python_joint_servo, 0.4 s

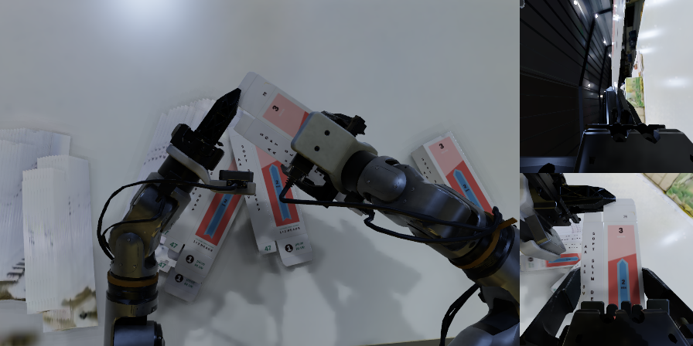R joints -69 -58 33 -18 78 67 0, 335 -51 150, 54 50 -68, 79 -59 19, 74. L joints -30 15 1 -2 72 -30 -13, 391 37 174, 78 -60 20, 25 1 -97, 2. Camera 102 13 916, 25 -1 -97, -3 -100 0
right.servo_j([-1.198, -1.011, 0.578, -0.321, 1.357, 1.176, 0.008])
right.gripper.move(0.074)
left.servo_j([-0.532, 0.268, 0.015, -0.039, 1.258, -0.523, -0.230])
left.gripper.move(0.002)

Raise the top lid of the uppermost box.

right.servo_j([-1.198, -1.009, 0.577, -0.321, 1.358, 1.176, 0.007])
right.gripper.move(0.064)
left.servo_j([-0.579, 0.279, 0.015, -0.160, 1.162, -0.467, -0.562])
left.gripper.move(0.000)
